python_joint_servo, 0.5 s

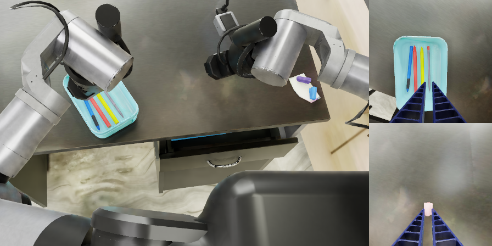R joints -65 -19 61 -73 -43 61 -44, 471 59 348, 41 29 -86, 39 -91 -12, 14. L joints -24 58 -18 -112 47 87 18, 396 320 400, 33 8 -94, 56 -82 12, 13. Camera 4 199 1160, 37 -7 -93, -2 -100 6
right.servo_j([-1.141, -0.334, 1.068, -1.281, -0.749, 1.069, -0.773])
right.gripper.move(0.014)
left.servo_j([-0.412, 1.009, -0.311, -1.958, 0.817, 1.522, 0.323])
left.gripper.move(0.013)

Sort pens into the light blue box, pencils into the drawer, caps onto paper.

right.servo_j([-0.958, -0.808, 1.056, -1.756, -0.801, 1.032, -0.900])
right.gripper.move(0.000)
left.gripper.move(0.014)
